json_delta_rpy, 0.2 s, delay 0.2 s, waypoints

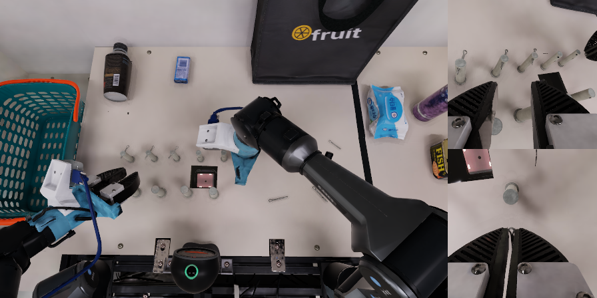R 281 -59 67, 5 5 -100, 99 -13 5, 5. L 218 196 112, 63 -51 -58, -31 -86 41, 32. Camera 107 -24 691, 29 1 -96, 1 -100 -1

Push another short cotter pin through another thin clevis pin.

{"right": {"position": {"x": 7.9, "y": 10.0, "z": 22.6}, "rotation": {"roll": 4.1, "pitch": -0.1, "yaw": -20.6}, "grip": 0.02}, "left": {"position": {"x": 0.3, "y": 0.8, "z": 0.2}, "rotation": {"roll": 0.2, "pitch": 0.0, "yaw": 0.4}, "grip": 0.35}}
